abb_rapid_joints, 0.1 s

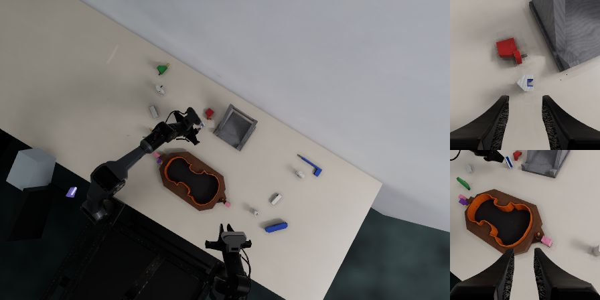R joints 8 56 -47 29 56 -24, 224 -179 242, 46 48 -75, 43 -86 -28, 21. L joints -15 126 -95 -12 37 19, 512 141 78, 43 -22 -87, -44 -90 1, 38. Camera 399 -84 1314, 7 5 -100, 50 -86 -1
T_ROB_R: MoveAbsJ [7.6,55.7,-47.2,29.3,55.6,-24.3], vmax, fine, tool0;
T_ROB_R: g_MoveTo 21.2;
T_ROB_L: MoveAbsJ [-15.3,126.3,-95.0,-12.0,37.2,18.8], vmax, fine, tool0;
T_ROB_L: g_MoveTo 37.7;

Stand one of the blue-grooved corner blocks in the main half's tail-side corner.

T_ROB_R: MoveAbsJ [5.4,54.1,-45.7,31.3,54.5,-26.0], vmax, fine, tool0;
T_ROB_R: g_MoveTo 21.7;
T_ROB_L: MoveAbsJ [-15.8,127.2,-96.0,-11.2,36.2,18.0], vmax, fine, tool0;
T_ROB_L: g_MoveTo 38.4;
